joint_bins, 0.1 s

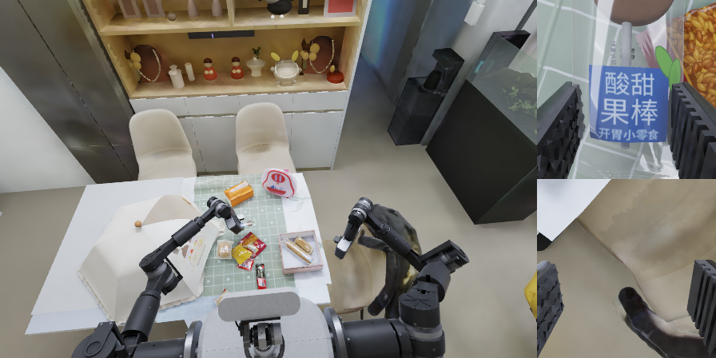R joints -49 47 53 -114 62 116 2, 406 -373 169, -1 -1 -100, 73 -68 0, 55. L joints 24 91 -20 -52 -68 72 25, 636 103 83, 9 -33 -94, -95 -32 2, 35. Camera -103 -16 1342, 64 -4 -77, -9 -100 -2

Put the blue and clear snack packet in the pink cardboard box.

128 128 128 128 128 128 128 177 125 130 128 122 128 133 120 103
